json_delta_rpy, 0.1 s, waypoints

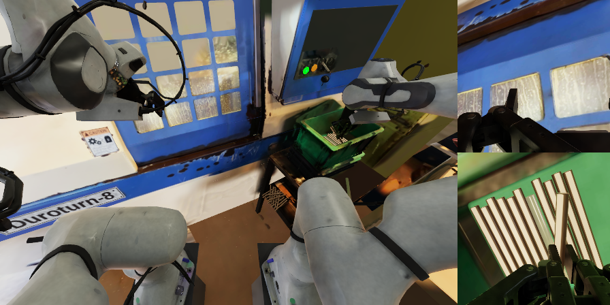R 512 -547 170, 0 -7 -100, -1 100 -7, 11. L 349 262 399, 46 -2 -89, 0 100 -2, 88. Camera -107 -4 700, 69 0 -72, 0 -100 0

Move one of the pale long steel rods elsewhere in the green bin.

{"right": {"position": {"x": -1.5, "y": 2.5, "z": 0.6}, "rotation": {"roll": 0.3, "pitch": -0.4, "yaw": 0.1}, "grip": 0.00}}
